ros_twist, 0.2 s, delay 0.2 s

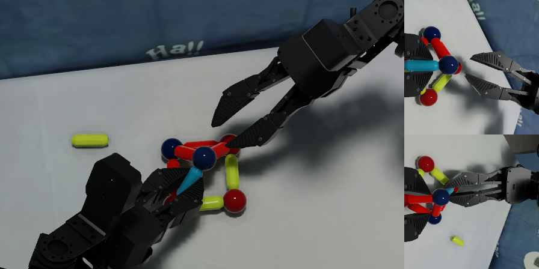R 438 -85 80, -13 77 -62, 94 30 18, 29. L 390 -13 47, 45 -65 -61, -81 -58 1, 18. Camera 147 34 761, 39 -11 -91, -27 -96 0

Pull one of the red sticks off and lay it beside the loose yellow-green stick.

right_twist: {linear: {x: -0.019, y: -0.024, z: -0.003}, angular: {x: 0.05, y: -0.01, z: 0.08}}
right_gripper: {position: 0.030}
left_twist: {linear: {x: 0.000, y: 0.000, z: 0.000}, angular: {x: 0.00, y: 0.00, z: 0.00}}
left_gripper: {position: 0.000}
